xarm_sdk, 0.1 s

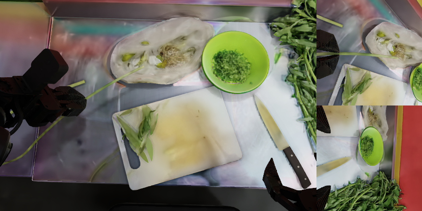R 283 -219 141, 83 12 -54, 14 -99 0, 95. L 390 259 129, 30 -40 -86, -79 -61 1, 5. Camera 172 71 890, 27 1 -96, 3 -100 0
right.set_servo_cartesian([282.7, -219.4, 141.3, -179.9, -57.0, 8.1])
right.set_gripper_position(850)
left.set_servo_cartesian([389.9, 258.9, 129.5, 179.2, -30.2, -52.0])
left.set_gripper_position(44)

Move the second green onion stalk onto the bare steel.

left.set_servo_cartesian([406.6, 293.1, 122.8, 180.0, -30.1, -51.5])
left.set_gripper_position(12)
